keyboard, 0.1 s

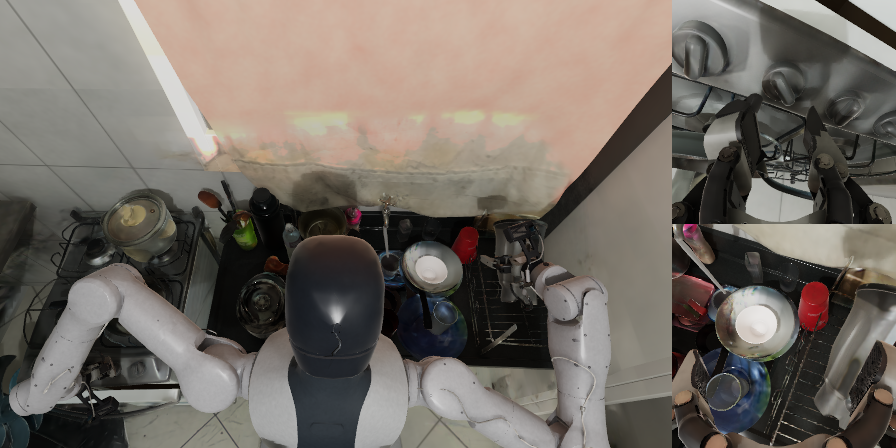R 447 891 457, -26 58 77, 94 -1 33, 121. L -694 1138 186, -6 95 32, -89 10 -45, 31. Camera 1280, -1 85 52, 100 1 0

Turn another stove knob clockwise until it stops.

L> a25 i1 q9 l1
